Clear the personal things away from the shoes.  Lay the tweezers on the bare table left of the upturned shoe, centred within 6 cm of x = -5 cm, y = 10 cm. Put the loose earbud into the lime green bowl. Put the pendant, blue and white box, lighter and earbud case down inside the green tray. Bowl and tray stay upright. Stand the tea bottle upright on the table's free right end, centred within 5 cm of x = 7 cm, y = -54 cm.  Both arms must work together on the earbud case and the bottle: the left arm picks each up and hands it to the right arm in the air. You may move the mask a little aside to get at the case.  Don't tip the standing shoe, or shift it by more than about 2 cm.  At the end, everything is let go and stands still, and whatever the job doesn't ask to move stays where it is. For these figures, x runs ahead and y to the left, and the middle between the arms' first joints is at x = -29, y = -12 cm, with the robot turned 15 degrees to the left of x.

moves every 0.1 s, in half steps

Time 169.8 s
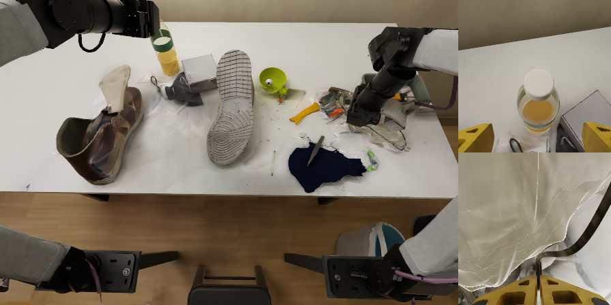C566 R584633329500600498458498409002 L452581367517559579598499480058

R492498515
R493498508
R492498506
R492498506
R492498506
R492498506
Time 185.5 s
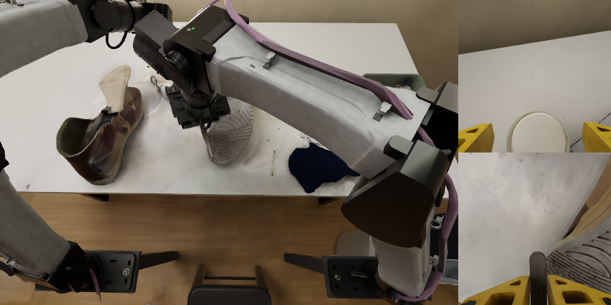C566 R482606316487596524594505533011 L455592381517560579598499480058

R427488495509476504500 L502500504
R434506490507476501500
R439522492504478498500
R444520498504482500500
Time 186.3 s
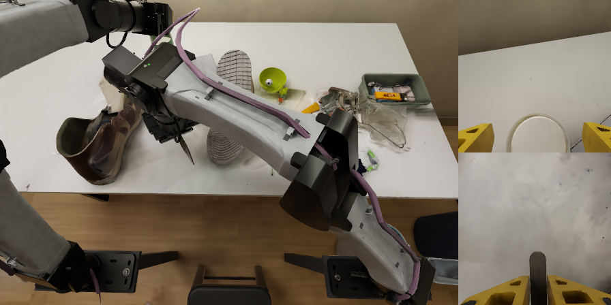C566 R468619315488597522588501547011 L455592381517559579598499480058

R472546499
R468544499502498504500
R471532497
R474532498501500502500
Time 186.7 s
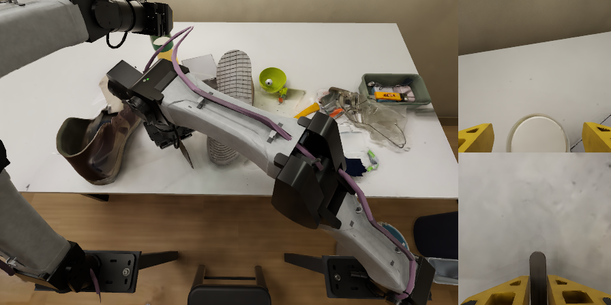C566 R466627315489597521588500548011 L455592381517559579598499480058

R476528497
R477526499501500502500
R478520498
R477510499
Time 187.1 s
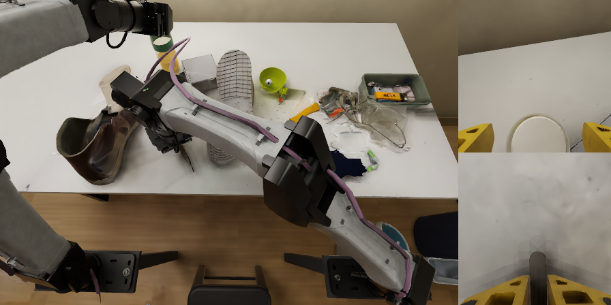C566 R466633315491598519588498548011 L455592381517559579598499480058

R477506499501500506500
R477506499
R477512499
R478510496
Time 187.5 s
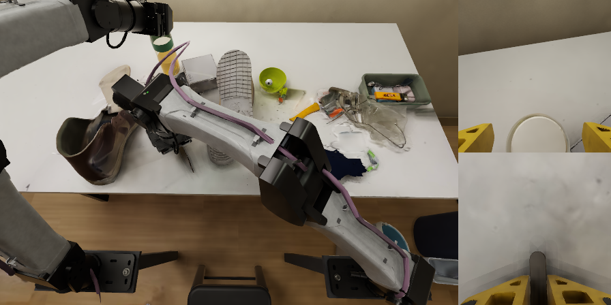C566 R465635316492598519588498548011 L455592381517559579598499480058

R478502496
R479502495
R479502495
R481502494
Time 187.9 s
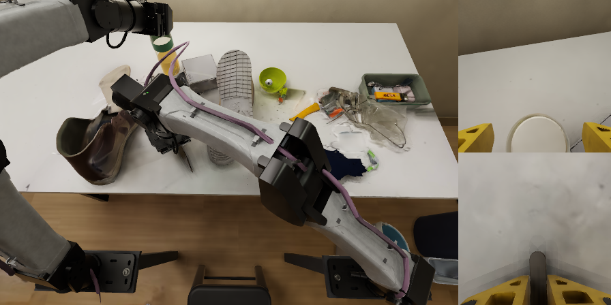C566 R464635316491598520588499548011 L455592381517559579598499480058

R484502495
R486502494
R486502494
R486502494
R483502493
R483502493
R483502493
R484502495
R486502494
R486502494
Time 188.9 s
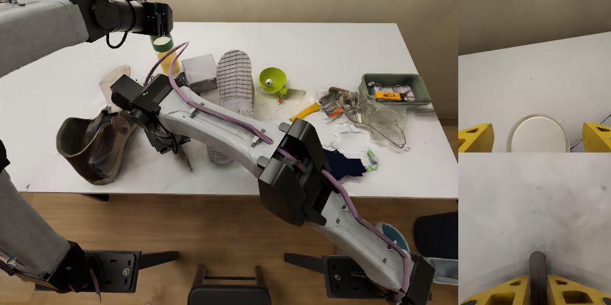C566 R464635316490597520588499548011 L455592381517559579598499480058

R487502493
R487502493
R487502493
R488502495
R487502493
R487502493
R487502493
R487502493
R487502493
R487502493499502503518 L500500500500500500493
R487502493499502503518 L500500500500500500493
R489502492499502503511 L500500500500500500486
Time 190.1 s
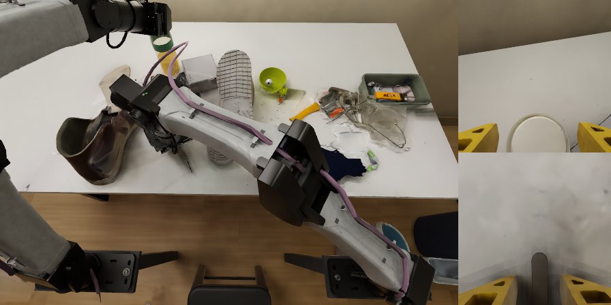C566 R464635316490597521588499548027 L455592381517559579598499480049

R491502491 L500500500500500500486
R494502492 L500500500500500500486
R492502493 L500500500500500500486
R492502493 L500500500500500500486
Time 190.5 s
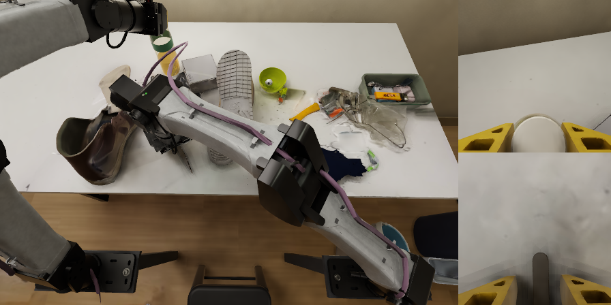C566 R463635316490597521588499548027 L455592381517559579598499480029

R492502493 L500500500500500500486
R494502492 L500500500500500500486
R494502492 L500500500500500500493
R494502492 L500500500500500500493
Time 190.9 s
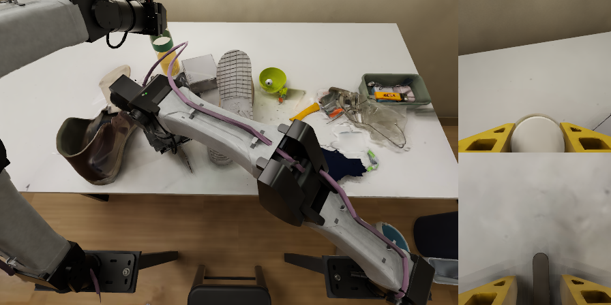C566 R463635316490597521588499548027 L455592381517559579598499480028

R494502492 L500500500500500500493
R494502492
R494502492
R494502492
R494502492
R494502492
R494502494
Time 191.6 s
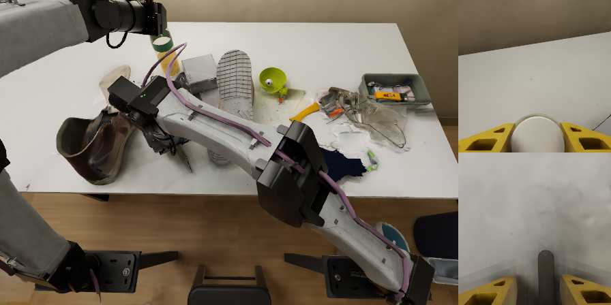C566 R463635315490597521588499548027 L455592381517559579598499480028

R496502497
hold
hold
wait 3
R497472499502498504500 L502486504
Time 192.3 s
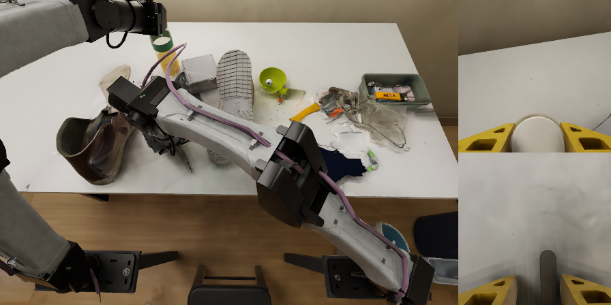C566 R463635315489597521588499547027 L455592381517559579598499480028

R498442501505498509500 L505470504
R500428500506498511500 L506464506
R498392501510498515500 L505434504
R496356502513500520500 L503410505
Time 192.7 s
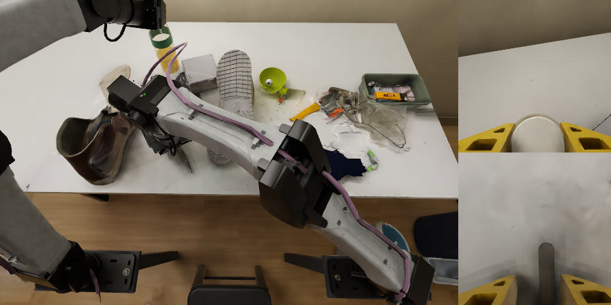C566 R463632315489597521588500547027 L455588382516561578598500480028

R502330504518498525500 L502386504506498499490
R504356503516498521500 L502414499506498499490
R513362500516498521500 L502418495
R543378495520492517500 L502420490
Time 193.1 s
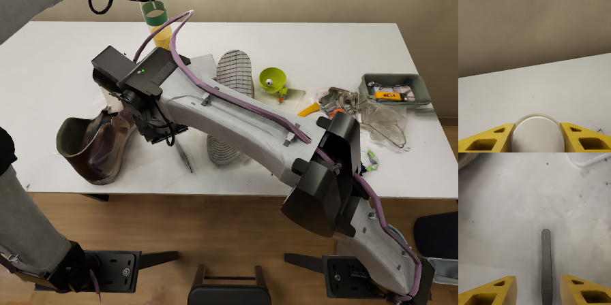C566 R464616314481595526588505548027 L455574384516558580598500480028

R574382490525486514500 L502396492500500500490
R585378494531484515500 L508398485
R570372508536482522500 L513422473502502499490
R565382520537484523500 L517452468
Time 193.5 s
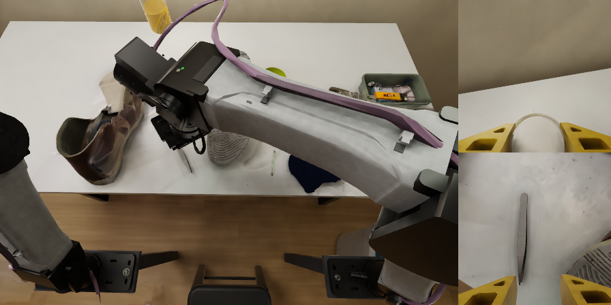C566 R477604308476592530584504555027 L456558383517555582598500480028

R546416523532488517500 L516478475494504501490
R553428519530488514500 L523482467496514500490
R560430516530486514500 L531480456498522501490
R576426512530486514500 L542474446500530500490
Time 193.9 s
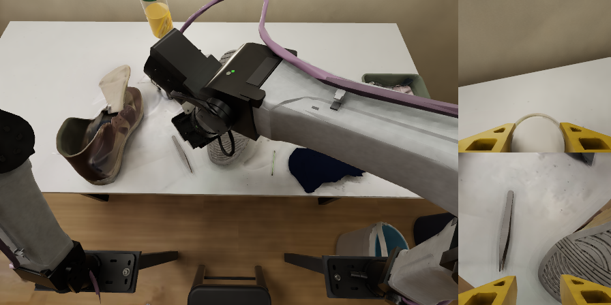C566 R486600308472589535580502560028 L459560381519560578597500476028

R567418516532482522509 L556464427504540498490
R550420517532476531509 L567444413510544497490
R533436514529474532505 L565432413515542494490
R529444512527472533509 L568426414519544492490
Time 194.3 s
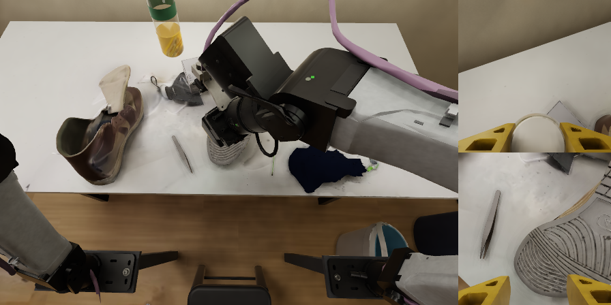C566 R496595308461583540575503566038 L467561370532564570591499459028

R526442511529470537509 L568432419519546492490
R525440509528472535505 L563442426517542493490
R525434509531472538509 L566446424515544494490
R525434509532470539509 L568448419514546493490
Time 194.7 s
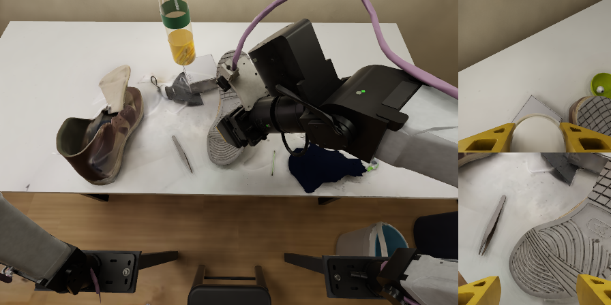C566 R502594309447575540568509573051 L476560361545563563582498443028

R524440507530470536505 L563448422514542493490
R526438507530470536509 L562448415514544493490
R524436503533468537508 L564448412514546493490
R527440499532468535500 L559452415511544492490
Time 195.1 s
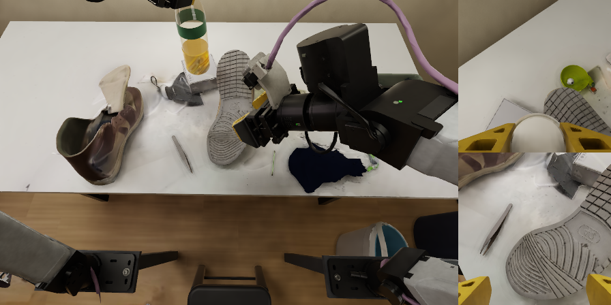C566 R509592310433564538559513580061 L485558351556562555570499429028

R530440497533468537509 L561456411510544493490
R529438496533466537509 L561462406508546494490
R528440492532468535505 L556464409506542494490
R529440491534466534508 L556464405506544494490
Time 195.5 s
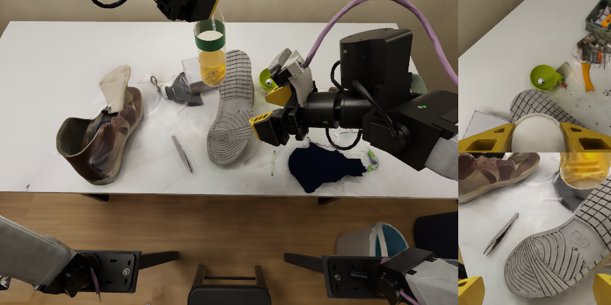C566 R514590312423553535550516585069 L493558343565562545558498418028

R530440489537464535508 L555464403505546493490
R529444487536468533505 L550462406507542492490
R532444483536466533509 L552462402507544492490
R531446481536466533509 L550460403507544492490
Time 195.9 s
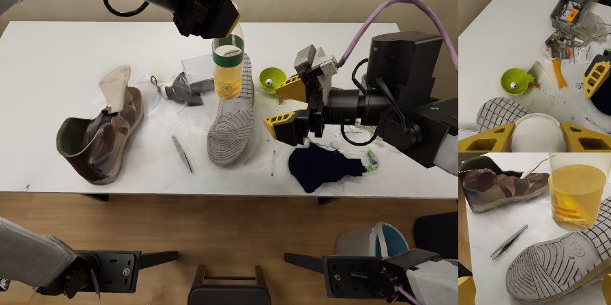C566 R520586312412537529536515592083 L503558331572562531540498409028

R533448485535468531505 L548462407504542491490
R521460484528474523500 L531460427504532491490
R517468482524476519509 L525458437506528490490
R517472480523480517509 L523458445506526490490
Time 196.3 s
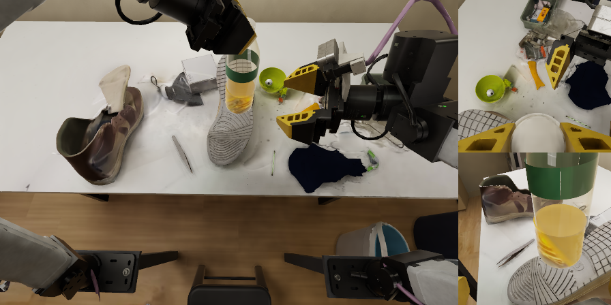C566 R524583312406524522526511596092 L508558323575562520528497404028

R521476484522482516505 L523458445506526490490
R519480485521486514500 L524460447504526491490
R516480487517486511500 L520466453504522491490
R516480487517488511500 L519474458502520492490
